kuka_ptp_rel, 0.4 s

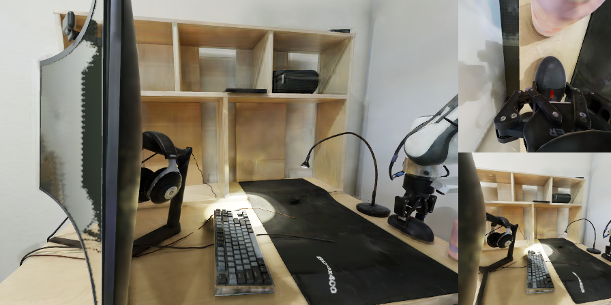R joints -60 39 31 -115 -32 147 -13, 525 -277 37, 2 1 -100, -7 100 1, 63. Camera 18 407 375, 97 -16 -16, -16 -99 0

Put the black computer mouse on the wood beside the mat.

PTP_REL {A1 0.52, A2 0.50, A3 -0.61, A4 0.16, A5 -0.13, A6 0.48, A7 0.10}
GRIP(22.9)
